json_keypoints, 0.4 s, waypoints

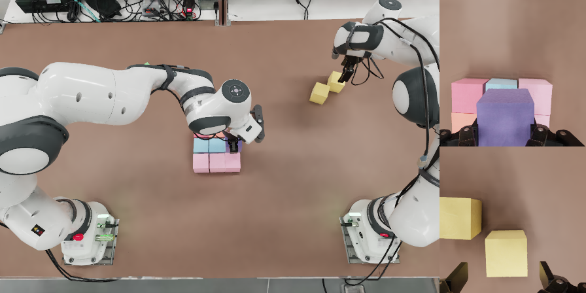R 596 -503 95, 0 0 -100, 95 -31 0, 86. L 267 -19 139, 2 0 -100, -100 -3 -2, 54. Camera -93 18 1039, 35 1 -94, -1 -100 -1
{"right": {"points": [596.4, -502.6, 214.8, 545.8, -486.1, 94.9, 646.6, -519.0, 94.7]}, "left": {"points": [264.7, -18.3, 259.3, 229.9, -19.9, 138.6, 304.0, -17.4, 140.0]}}

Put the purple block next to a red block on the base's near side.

{"right": {"points": [596.5, -502.8, 214.4, 545.8, -486.3, 94.6, 646.5, -519.2, 94.2]}, "left": {"points": [244.2, 7.4, 255.5, 227.6, 7.1, 135.5, 261.1, 7.3, 135.5]}}
